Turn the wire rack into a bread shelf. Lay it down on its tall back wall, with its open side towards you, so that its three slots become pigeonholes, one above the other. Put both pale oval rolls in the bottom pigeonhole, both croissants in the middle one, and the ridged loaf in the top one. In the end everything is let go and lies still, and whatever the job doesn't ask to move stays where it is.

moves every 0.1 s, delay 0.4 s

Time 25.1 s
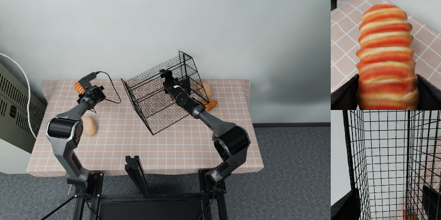C560 R501690406462534586520594472067 L402723402453572551575502566056

R482499516512518507490
R486497515512517507490
R488498510511515507490
R491497507510513506490
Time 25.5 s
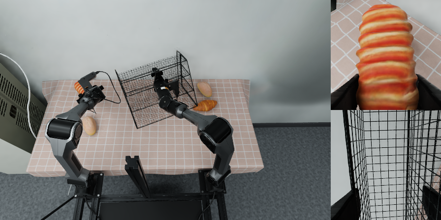C560 R492693412475525594512597478067 L402722402453572552575502566056

R494495505509512506490
R496493503509510505490
R498491502508509505490
R500488501507507505490
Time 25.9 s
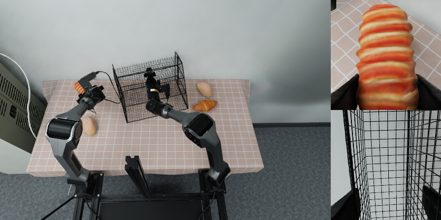C560 R486699418488516598508599485067 L403722402453572552575501566056

R501488500507507504490
R501489499507507504490
R500490499508507504490
R500491499507506504490
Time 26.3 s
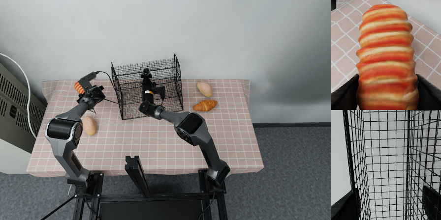C560 R482702420495512599506599489067 L403722402453572552575501566056

R501489498506505504490
R502487497506504503490
R503486496505504503490
R504486496505503503490
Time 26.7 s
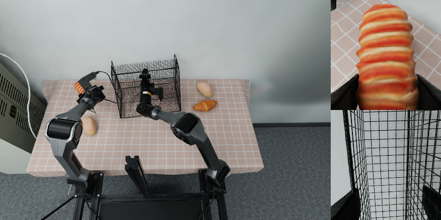C560 R481704421499509600505599491067 L403722402453572552575501566056

R504486497505503503490
R504486497505503503490
R503487497504503502490
R502490498503502502490
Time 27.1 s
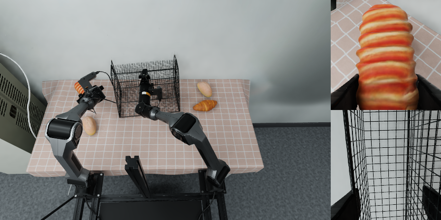C560 R481704421501508600504600492067 L403722402453572552575501566056

R500492499
R500495499
R500496500
R500497500
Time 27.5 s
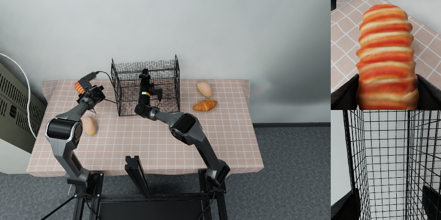C560 R482702421503505600503600495067 L403722402453572552575501566056

hold
hold
hold
hold
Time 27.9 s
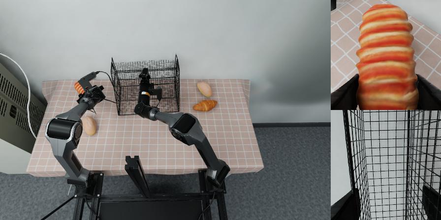C560 R481701420504504600502600496067 L403722402453572552575501566056

hold
hold
R500508500
R500515500
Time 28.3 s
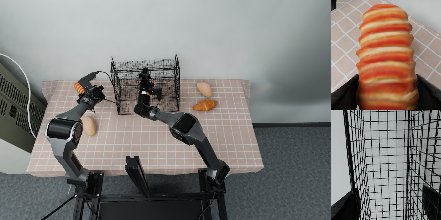C560 R481701420504503600501600497067 L403722402453572552575501566056

R500519500501500500490
R500524500
R500522499500499498533
R501517499499499498533
R501512499499499498526
R501517500497500497506
R500521500496500497500
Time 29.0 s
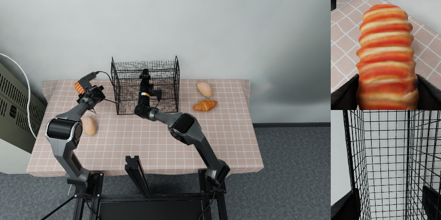C560 R481703421504502600499600498070 L403722402453572552575501566056

R500520500496499497500
R501519500496499497500
R500519500496500497500 L509494494499505500490
R499517500496500498500 L518488488498509499490
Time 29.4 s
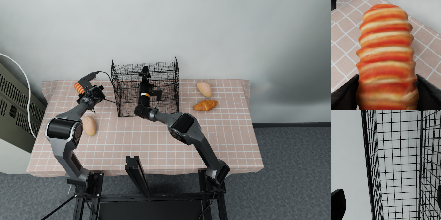C560 R481701420504499600498600501100 L403722402453572552575501566056

R499516500496499498500 L526483484498514499490
R500514500496499498500 L532481482498516499490
R500511500497499499500 L534482482499517499490
R498508500 L534483481499517499490
R497505486498495500500 L534484481499517498490
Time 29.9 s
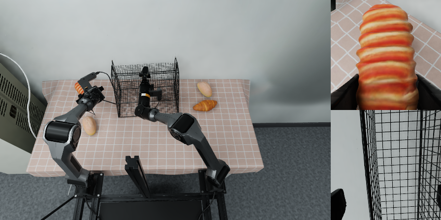C560 R482702420504499600499600502100 L404720399456573553578502562056

R497502471499491500500 L534483481499517498490
R496497460500488501500 L531485483499516499490
R491490456502485502500 L528488485500514499490
R491487456503485502500 L525490487500513499490
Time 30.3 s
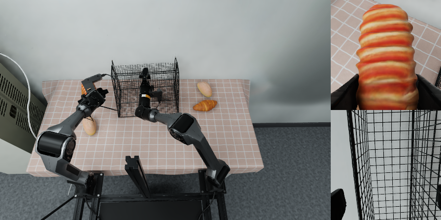C560 R482705420503501600501600499100 L414713393467574559588501547056

R496488466499483501500 L528490486500514499490
R500490474496481500500 L531488486500516499490
R509493484491480497500 L535489486501517499490
R519497491488480495500 L535490487501517499490
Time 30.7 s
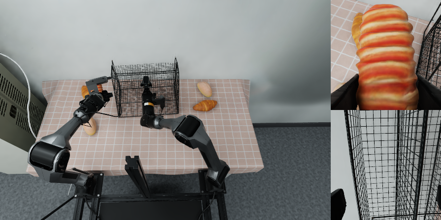C560 R482708407490505599503600496100 L423708388478575563595500532056

R530502495486484493500 L535492490501517498490
R537505496486487491500 L535493493501516498490
R529505497489491493500 L528496495500512499490
R531505498489494493500 L528496498501512499490
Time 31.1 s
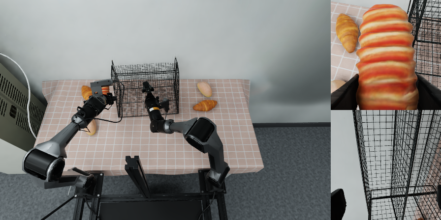C560 R483706398470512595506599489100 L432704383490575566599499516056

R535506498487495492500 L529495500501512499490
R534505498488497492500 L528494501502512499490
R536506496486498491500 L532495503502513498490
R538506495484499491500 L536498504501514499490
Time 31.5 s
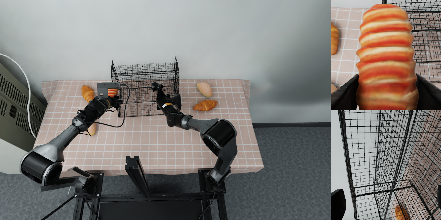C560 R494709398460530586518595475100 L441703380500575566600498501056

R532503496488499492500 L532499505501512499490
R532500496488499491500 L535501505501512499490
R535498496487499489500 L538501507501514499490
R528496498490500492500 L532501506501511499490
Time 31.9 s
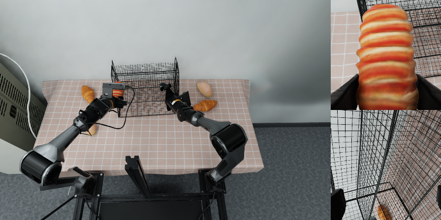C560 R506712397461548579528588460100 L448701380509574566599498489056

R531499496489501490500 L535502507501512499490
R535501495488502487500 L540504509501513499490
R528499497492502490500 L532503508502511500490
R530501498492503488500 L534505511502512500490
